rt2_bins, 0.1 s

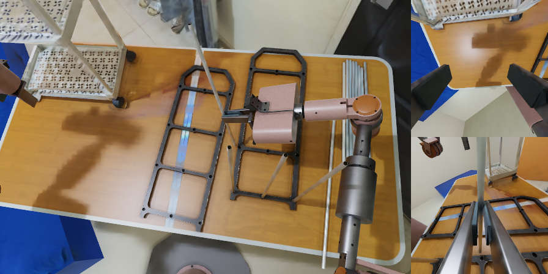R 516 -89 157, -6 93 -35, 98 -1 -20, 7. L 450 407 233, 0 0 -100, -1 -100 0, 78. Camera 241 -158 797, 31 17 -93, 20 -97 -10

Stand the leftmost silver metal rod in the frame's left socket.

0 128 128 128 128 128 128 255 128 128 128 128 128 128 0
